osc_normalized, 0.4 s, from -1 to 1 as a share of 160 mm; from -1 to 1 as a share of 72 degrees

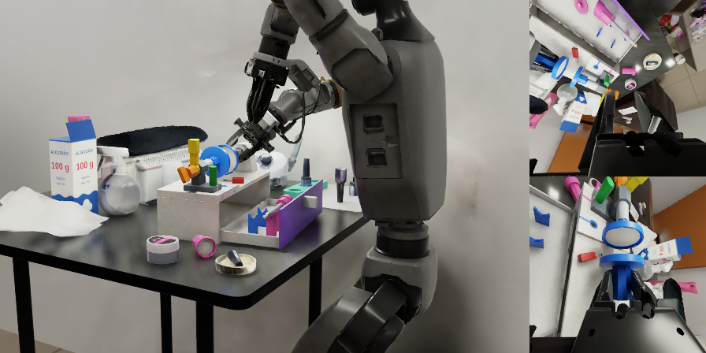R 319 -10 125, 43 70 -57, 72 12 68, 24. L 199 96 223, 22 18 -96, -71 70 -3, 25. Camera -322 1008 340, 47 -86 -21, -88 -48 1

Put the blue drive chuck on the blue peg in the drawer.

[-0.106, 0.035, 0.161, 0.089, 0.063, 0.083, 1.00, 0.039, -0.111, 0.119, -0.133, 0.021, 0.031, -0.64]
